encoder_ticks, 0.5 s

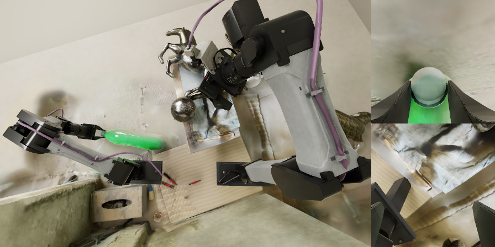R joints 23 95 107 -91 -16 -37, 256 -92 504, 6 33 -94, 89 -45 -10, 87. L joints 63 157 91 -36 8 -19, 181 512 50, 2 -25 -97, 99 -12 5, 34. Camera 73 10 962, 19 2 -98, 2 -100 -1
2313,3129,3263,1015,1864,1623,87,2767,3835,3082,1638,2136,1835,34

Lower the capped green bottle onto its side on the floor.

2313,3129,3263,1015,1864,1623,87,2774,3854,3099,1633,2152,1826,0
